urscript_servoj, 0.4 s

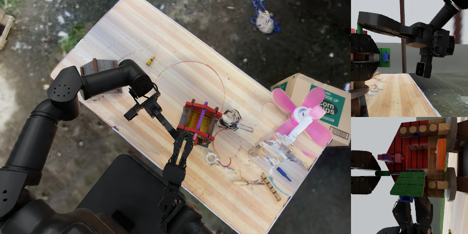R joints -38 -47 91 -124 151 13 69, 424 1 218, 93 33 15, -33 94 -1, 10. L joints -71 34 -92 -54 -73 -65 65, 401 35 134, -20 -98 -1, 1 1 -100, 14. Camera 342 -12 985, 14 11 -98, 62 -78 0
servoj([-0.6700, -0.8152, 1.5895, -2.1565, 2.6303, 0.2301, 1.2103]) # right
rq_move(231) # right
servoj([-1.2449, 0.6018, -1.6132, -0.9499, -1.2754, -1.1316, 1.1295]) # left
rq_move(222) # left

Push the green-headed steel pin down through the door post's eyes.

servoj([-0.6599, -0.8065, 1.5949, -2.1280, 2.6389, 0.2457, 1.2056]) # right
rq_move(255) # right
rq_move(255) # left
